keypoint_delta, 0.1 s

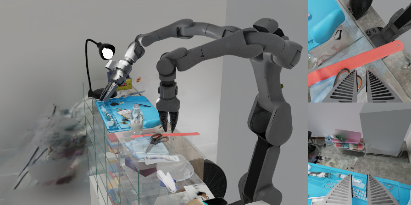R -274 713 1965, -51 71 -49, -54 17 82, 35. L 69 723 1592, 5 98 20, 97 0 -25, 22. Camera 768, 0 35 94, 100 0 0

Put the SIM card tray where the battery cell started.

R488513522513499494511496475 L500500500505500499496500501
